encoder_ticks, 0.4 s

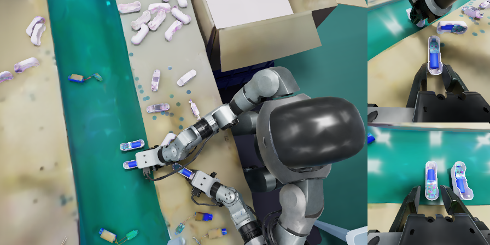R joints -54 8 8 28 18 44 -25, 402 -20 17, 76 5 -65, 7 -100 1, 39. L joints -47 65 -85 -26 -62 -1 32, 243 50 20, 64 -51 -58, -63 -78 0, 25. Camera 266 48 864, -3 -21 -98, -99 16 0
1435,2145,2139,2369,2253,2553,1764,39,1510,2791,1086,1754,1337,2038,2407,25

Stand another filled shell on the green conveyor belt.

1418,2131,2111,2192,2299,2776,1723,42,1460,2833,1115,1679,1260,2077,2456,0
